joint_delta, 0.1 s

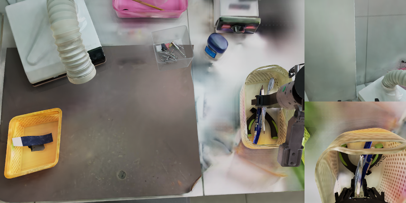R joints 101 74 -127 -107 -42 -39 46, 361 -354 37, 15 -1 -99, 8 100 0, 16. L joints 4 13 -32 -125 -2 50 -46, 464 340 239, 93 -24 -29, -25 -97 0, 71. Camera 156 -12 856, 26 -7 -96, -5 -100 6

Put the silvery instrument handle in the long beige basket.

R500501500497503501505501
